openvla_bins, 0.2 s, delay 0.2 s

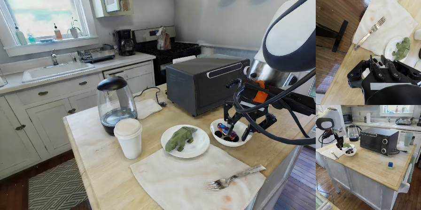R 238 88 487, -18 88 45, -91 -32 27, 38. Camera 413, -8 -88 -47

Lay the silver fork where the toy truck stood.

125 134 121 127 149 133 110
